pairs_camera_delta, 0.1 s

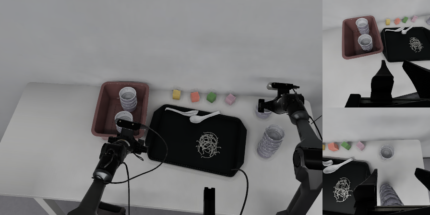R 464 3 1311, 5 11 99, 100 8 -6, 99. L -101 124 1180, 21 -7 98, 95 25 -18, 50. Camera 1237, 0 -58 -81

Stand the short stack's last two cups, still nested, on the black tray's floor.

R: position x=+5 y=-12 z=+39 rotation rx=+1.7 ry=+0.0 rz=-0.1 grip=+1 | L: position x=+0 y=+0 z=+0 grip=+1
